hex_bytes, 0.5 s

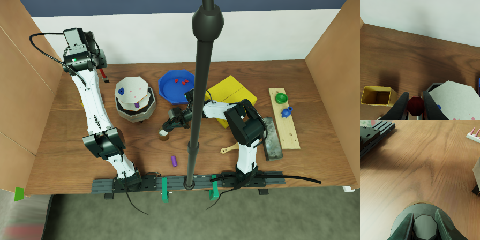R -60 880 441, -85 43 -31, -36 -3 93, 19. L -341 603 599, -19 67 72, 97 1 24, 12. Camera 992, 0 88 47, 100 0 0

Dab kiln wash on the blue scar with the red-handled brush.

80F84591E7E580C7FCFFF77551F94D8037BD7DBFFF
